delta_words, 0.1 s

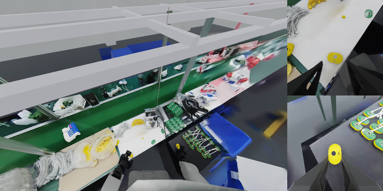R 374 1132 212, 9 68 73, 98 5 -17, 34. L -136 991 118, 24 77 59, 90 4 -43, 68. Base. Camera 1028, 0 76 65, 100 0 0

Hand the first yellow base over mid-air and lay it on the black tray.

R down 1 near 1 close 3 L down 1 near 1 open 1 B500500500
